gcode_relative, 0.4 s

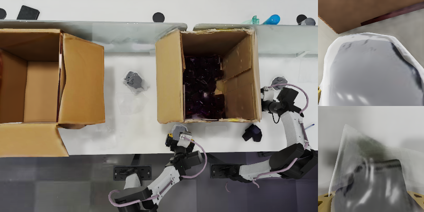R 383 -437 23, 24 2 -97, -1 -100 -2, 65. L 194 11 31, 61 -12 -78, -25 -97 -4, 92. Camera 294 172 984, 8 -5 -100, -1 -100 5

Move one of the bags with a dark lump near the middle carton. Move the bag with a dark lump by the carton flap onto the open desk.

T1 G91 G1 X-15.7 Y-5.0 Z31.8 A0.3 B1.8 C-0.2 S24.7
T2 G91 G1 X-6.6 Y4.2 Z29.0 A1.7 B0.9 C0.2 S51.4
